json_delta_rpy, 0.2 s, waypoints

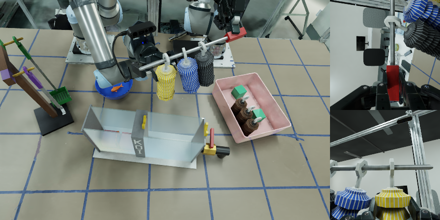R 544 37 419, 86 38 34, 41 -91 -4, 52. L 459 214 494, 94 10 -34, -33 -11 -94, 20. Camera 874 6 796, -50 7 -87, 2 100 7

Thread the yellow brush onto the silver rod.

{"right": {"position": {"x": 3.8, "y": -6.8, "z": -2.1}, "rotation": {"roll": 0.0, "pitch": 0.1, "yaw": 0.0}, "grip": 0.76}, "left": {"position": {"x": 0.0, "y": 0.0, "z": -0.1}, "grip": 0.01}}
